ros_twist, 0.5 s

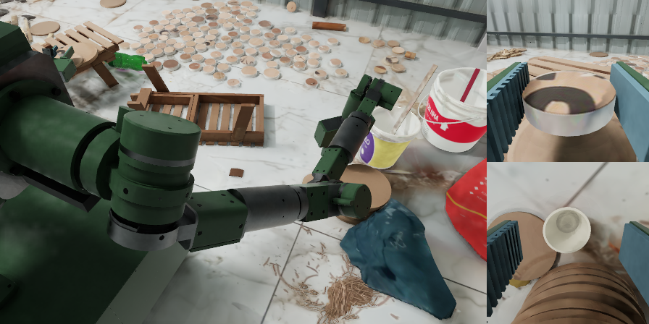R 617 -494 102, 10 10 -99, 70 -71 0, 59. L 534 472 242, 94 34 -1, 34 -94 0, 49. Camera -185 -581 910, 59 30 -75, 44 -90 0

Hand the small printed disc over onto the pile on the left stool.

right_twist: {linear: {x: -0.003, y: 0.001, z: -0.030}, angular: {x: 0.00, y: 0.00, z: 0.00}}
right_gripper: {position: 0.058}
left_twist: {linear: {x: 0.010, y: 0.001, z: -0.026}, angular: {x: 0.00, y: 0.00, z: 0.00}}
left_gripper: {position: 0.006}
